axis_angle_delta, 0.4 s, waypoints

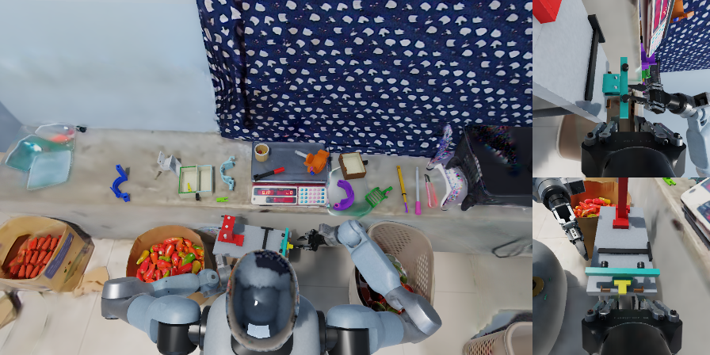R 408 -131 -36, 11 62 -77, 99 -13 3, 29. L 330 -25 -35, 39 -91 -16, -2 -19 98, 27. Camera -88 -12 1334, 52 2 -85, 4 -100 0

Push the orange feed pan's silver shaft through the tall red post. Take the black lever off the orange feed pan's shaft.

right position: 5.7 -1.8 6.1; rotation: -0.31 -0.95 -0.05 17.4; gripper: 4.2
left position: 4.0 2.5 7.5; rotation: 0.76 -0.47 -0.44 16.3; gripper: 3.3
